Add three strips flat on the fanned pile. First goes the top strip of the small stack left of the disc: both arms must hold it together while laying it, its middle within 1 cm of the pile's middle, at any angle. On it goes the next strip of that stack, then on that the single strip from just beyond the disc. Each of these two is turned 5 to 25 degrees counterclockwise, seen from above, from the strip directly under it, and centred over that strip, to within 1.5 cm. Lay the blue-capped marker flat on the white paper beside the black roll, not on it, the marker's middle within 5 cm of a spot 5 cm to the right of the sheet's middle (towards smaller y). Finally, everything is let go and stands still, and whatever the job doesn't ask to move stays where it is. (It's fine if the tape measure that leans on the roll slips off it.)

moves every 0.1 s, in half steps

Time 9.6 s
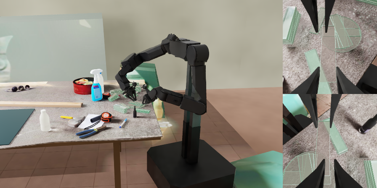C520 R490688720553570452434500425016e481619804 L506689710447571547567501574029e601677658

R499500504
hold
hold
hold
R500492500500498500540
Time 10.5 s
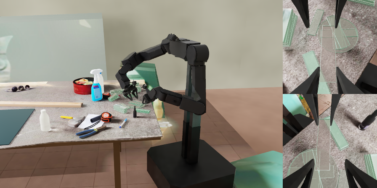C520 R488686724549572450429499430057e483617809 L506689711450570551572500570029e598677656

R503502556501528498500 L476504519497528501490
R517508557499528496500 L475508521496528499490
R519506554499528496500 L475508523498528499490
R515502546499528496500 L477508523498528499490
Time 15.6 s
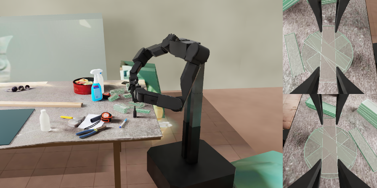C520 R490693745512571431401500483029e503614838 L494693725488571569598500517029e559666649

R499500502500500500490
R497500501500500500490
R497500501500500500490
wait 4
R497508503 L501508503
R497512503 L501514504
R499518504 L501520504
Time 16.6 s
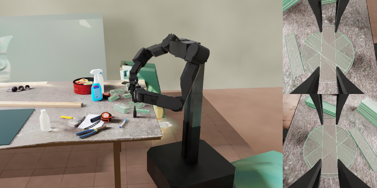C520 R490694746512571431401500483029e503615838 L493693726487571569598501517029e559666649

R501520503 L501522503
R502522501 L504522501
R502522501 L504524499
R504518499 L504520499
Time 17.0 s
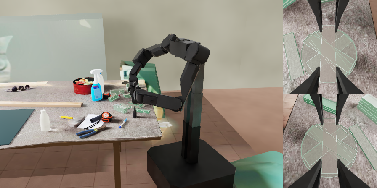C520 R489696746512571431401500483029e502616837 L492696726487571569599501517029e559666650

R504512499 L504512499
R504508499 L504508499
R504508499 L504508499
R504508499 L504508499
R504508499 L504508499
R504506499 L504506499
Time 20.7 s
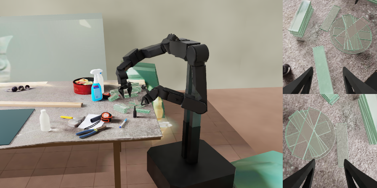C520 R472690741522592466413503451053e486612818 L505689706440573534551501586053e604678663

R457496489505496508500 L501484485504476508500
R469490493502498507500 L497482490504486508500
R468486495501500509500 L497486490501490504500
R470490495504498508500 L494486487501486504500
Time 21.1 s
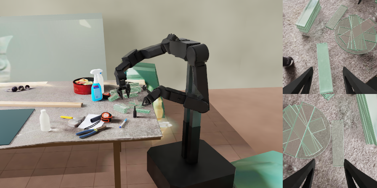C520 R469692740521593470415502448053e484613814 L506689705437572528542501591053e608678668

R467492492504496508500 L498488489502484505500
R468492488504496508500 L502490490502484505500
R470492493504498508500 L500490487501484504500
R474492497502498507500 L495486490501490504500
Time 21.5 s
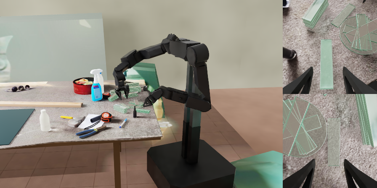C520 R466693739519595474416502445053e482613811 L508690703434572523533501594053e612678672

R480488497 L493482495502496507500
R482486498 L489482494500498506500
R484484498 L492484493
R484484498 L492486493
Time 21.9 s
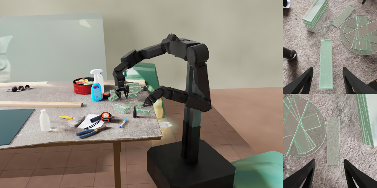C520 R466693739519595474417501445053e482613811 L507690703434571523533501594053e612678672

R484484498 L492484493
R487488500 L493488495
R493494502 L492490497
R495498502 L496494499
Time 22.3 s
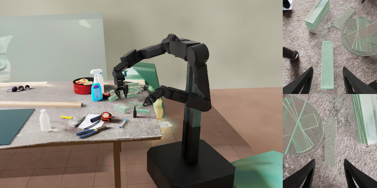C520 R464692738518595474417500445053e482612810 L507689703433571522532501595053e612678672

R495498502 L498496499
R497498503
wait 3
R500510500 L491508501
R497520501 L484518503
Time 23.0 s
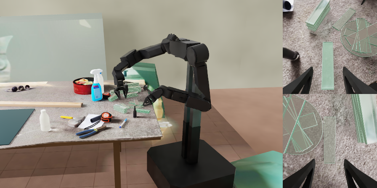C520 R463692739517595473417499445053e482612810 L506688703432570522532502595053e612678672

R499532504 L476530506
R501538503 L478540507
R509538499 L483540506
R513532498 L490528505
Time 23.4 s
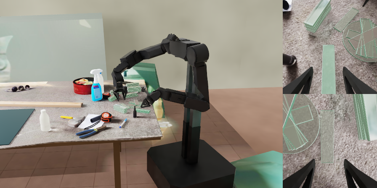C520 R462696740516595473417499445053e482614809 L503693703431569522532502595053e609679673

R511526500 L492524504e488500485
R509526499 L494522504e492500482
R511530498 L498526506
R514532497 L503532499
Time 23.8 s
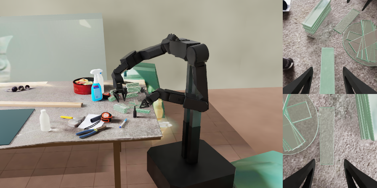C520 R461699740516595473417498445053e482615809 L501694704430568522531501595053e608679673

R513530498 L503534497
R513530498 L503534497
R513524500 L504528495
R513520498 L504522495
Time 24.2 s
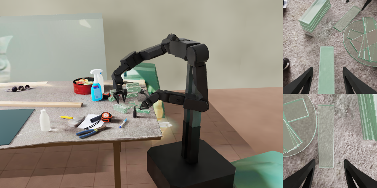C520 R461701740516595473416498445053e482616808 L501697705431569522531500595053e608679672

R513516498 L505516493
R513516498 L505516493
R513514498 L504516495
R515514499 L504514495
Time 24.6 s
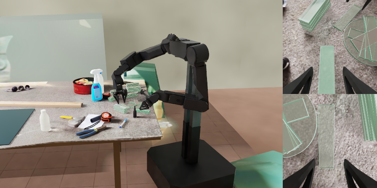C520 R462702739516595473416499445053e482616808 L501698704431569522531501595053e608679672

R511512500 L504512495
R506506500 L503506499
hold
hold
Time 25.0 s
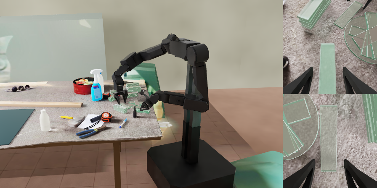C520 R463703739517595473416499445053e482617807 L501699704432570522532501595053e608679671

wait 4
L501502498
R501502498 L501504498
hold
hold
hold
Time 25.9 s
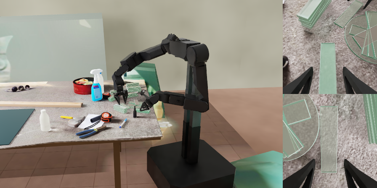C520 R463703739517595473417500445053e482617807 L501699704432570522532501595053e608679671

hold
hold
hold
R499502502
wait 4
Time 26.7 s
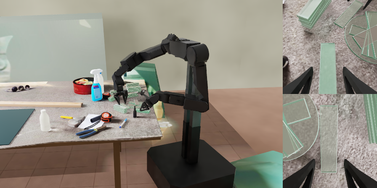C520 R463703739517595473417499445053e482618807 L501699704432570522532501595053e608679671

R500500500500500500465 L500500500500500500465
R499500502500500500465 L499500502500500500465
R500500500500500500477 L500500500500500500478
R499500502502500501490 L500500500502500501491
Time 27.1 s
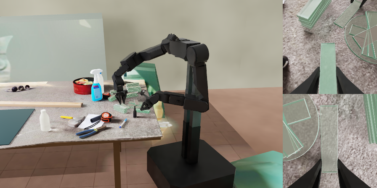C520 R463703739517595473417499445029e482618807 L501699704432570522532501595029e608679671

R500500500502500501490 L500500500500500500491
R500500500500500500490 L501500503500500500491
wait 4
R497476497 L499472502
R493452495 L499444504
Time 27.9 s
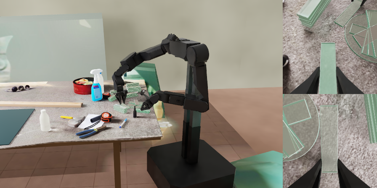C520 R464703739518595475416501446029e482617807 L502699703434572521532502595029e607679671

R486426491 L490436522501512503490
R478406485 L477432539504524508490
R474408490496498505490 L472442541504526508490
R484426522 L476462542502528507490
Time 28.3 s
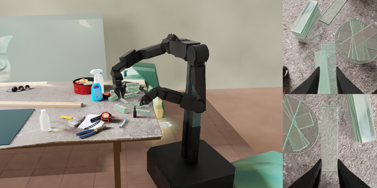C520 R462690738519595474416502445029e481611809 L500690710437571532545500589029e601679668

R495438547497496503490 L478478547501532504490
R500452553 L482490538501526503490
R499466555499496504490 L483502530497522501490
R506474553497492503490 L486504538498526499490
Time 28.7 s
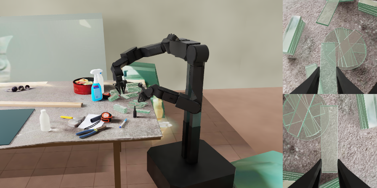C520 R462685749520595476418502443029e484607817 L497688718443570544561501579029e592678665

R507480558496492505490 L484502539500526500490e446492474
R508484571 L481500534499526502490e442490472
R517492576497496501490 L485504535497530501490
R520494569500494500490 L486504533498526499490
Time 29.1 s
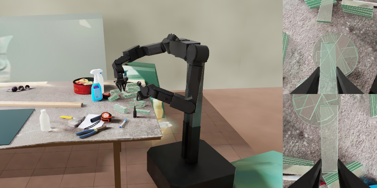C520 R463683762519595475419500441029e489604826 L495688725452570554575501566029e582677661

R517490564500494500490 L481502534498524499490
R512488555497494501490 L484500537500524500490
R516490550497496501490e524470534 L485500535500520500490
R513492545e518468528 L486494533502516501490
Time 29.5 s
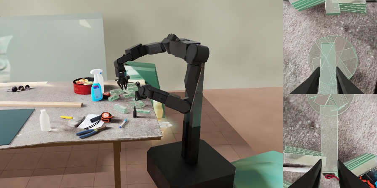C520 R466684773520595475421501439029e494602833 L493690730461571558584501554029e574675659

R511492529 L492490529502512501490
R494482504 L490496526502510501490
R494484493 L492502529504512501490
R496484494 L492506529504512501490e465488496
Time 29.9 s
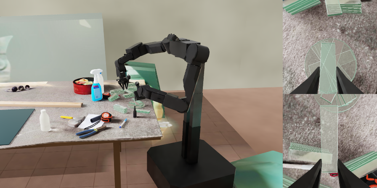C520 R467684776521595476421502439029e495600834 L492691733465571562588501548029e570673659

R495484496 L490504526502510501490e466488494
R496488499e496480499 L491504518500510500490
R499494504e496482499 L493506514500510500490
R500496506 L495508515500510500490
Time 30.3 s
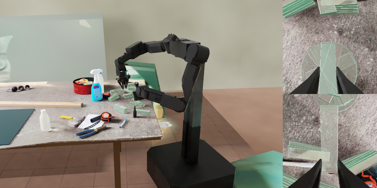C520 R466683776518595476422500438029e494598834 L491693736469571564590501543029e565672658

L494504517500508500490
R503502497 L493498512
L495492515
R503502499 L496488516
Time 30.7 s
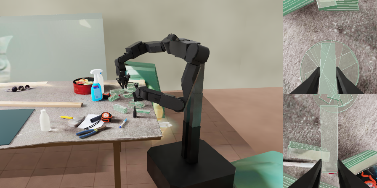C520 R466682775519595476422500438029e494597834 L491694736471572563591500541029e564671657

R504502499 L496486516
L496486516
L496486516
L498490512
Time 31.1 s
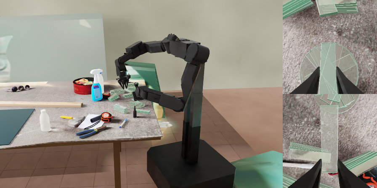C520 R467683775520595476422500438029e494597834 L490693737471571564591501540028e563671658

L498496506
L500498500
L500498500
L501504503
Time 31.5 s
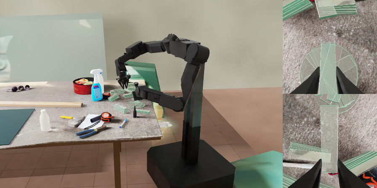C520 R467683775520595476422500438029e494597834 L490693738471571565592501540028e563671658

L501510503
L503518503
L504522501
L506518502
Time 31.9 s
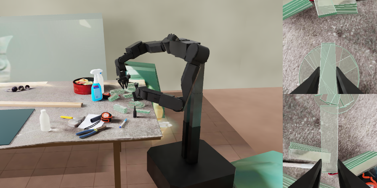C520 R466682775519595476422500438029e494597834 L490694738471570565592501540028e563671658

L506512502
L506508502
L506508502
L506508502
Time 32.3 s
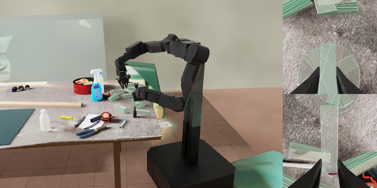C520 R466682775519595476422500438029e494597834 L490695738471570565592501540028e563671658

L504504501
L504504501
L504504501
L504504501
L504504501
hold
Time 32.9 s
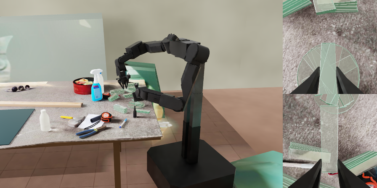C520 R466682775519595476422500438029e494597834 L490695738471571565592501540028e563671659

hold
hold
L500500500500500500527
L500498500500500500527
L500494500500500500520
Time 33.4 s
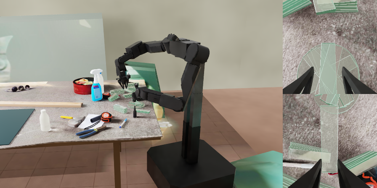C520 R466682775519595476422500438029e494597834 L490695738471571564592501540052e563671659

L500492500
R511504483 L500478500
R521506465 L500468500
R537510445e483508481 L502448494
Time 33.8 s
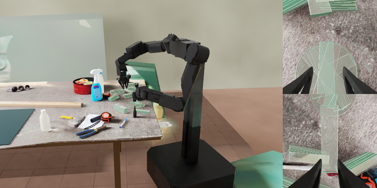C520 R468682772517595475420499440029e494598834 L492694738473572563592500540053e563671659

R547516436499494496490e479514475 L505436485505498504500
R542514443501490496490 L502444482504496506500e504496476
R533508440498494499490 L519452466502490505500e528502470
R537512445 L536460447499486504500
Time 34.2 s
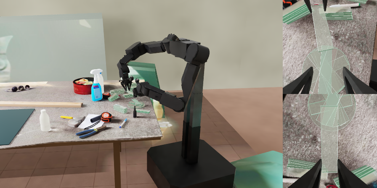C520 R473683762518595475420499440029e491599830 L494685736469571563590500544053e566672657

R543514446 L546456444501484504500
R545514440499494497490 L552462446502480505500
R548518439499494496490 L554466445502476505500
R550520444500494494490 L557480444501476504500
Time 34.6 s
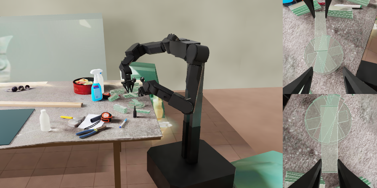C520 R479684752517595475421498439029e489602826 L503680727460570559582500557053e581675655

R546534451499494496490 L559482445501476504500
R541546458 L557480442501474504500
R538552467 L556480446501476504500
R529534479501496496490 L556482446501476504500
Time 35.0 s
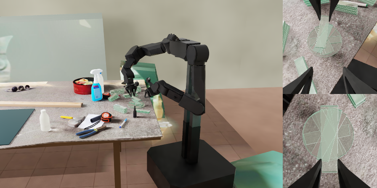C520 R484689745519595474421499438029e486606821 L514678718449569552571499570053e599676654

R516518491 L557480444500474506500
R507510498 L558482447499476504500
R509510499 L559482449499476504500
R509510499 L553478447500474506500
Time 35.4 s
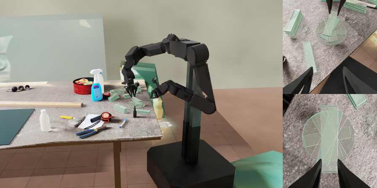C520 R485690744519595474421499438029e486607821 L524677710439568542557500582053e617674655

R509510499 L556482452501478504500
R507510498 L536486464497488501500
R505506498 L526486469497490503500
R501504496 L521484467498488506500
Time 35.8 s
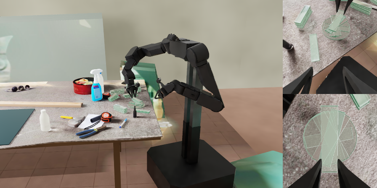C520 R486691744519595475422500438029e486608820 L531675705434566536548500588053e629670656

L531490469497488501500
L526492475497490501500
L516488478499492504500
L516490480497494501500
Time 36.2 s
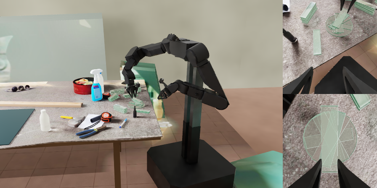C520 R486691744519595475422500438029e486608820 L535675702432566532542499591053e636667657

L515490478497496501500
L512488479497496503500
L515492478497494503500
L513492483
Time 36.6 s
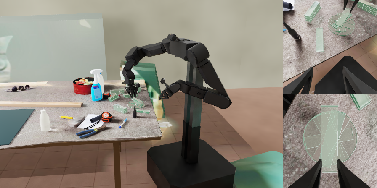C520 R486691744519595475422500437029e486608820 L537674700431566529538499592053e640666657

L509492486
L502490488
L500490487
L502492490
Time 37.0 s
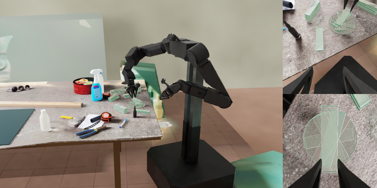C520 R486691744519595475422500437029e486608820 L538674699431566529538499592053e641665657

L500492489
L501494492
L499496496
hold
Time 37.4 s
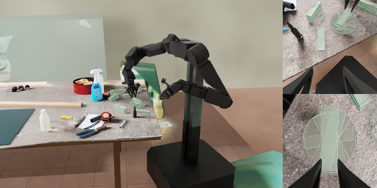C520 R486691744519595475422500437029e486608820 L538673698431566528538500592053e641664656

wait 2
R500506500
R498510499
R498514499
R496516499
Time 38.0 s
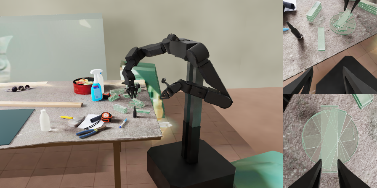C520 R486693744519595475422499437029e486609819 L538673698430566528538500592053e641664656

R496514499
R496508499
R496502499
R496502501
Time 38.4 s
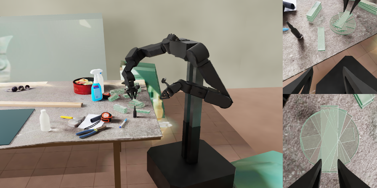C520 R486694744520595475422500437029e486610819 L538673698430566528538501592053e641664656

R497502501
R497502501
hold
hold
hold
R497498501
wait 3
R499498502500500500526
R499496502500500500526
R500494500500498500520
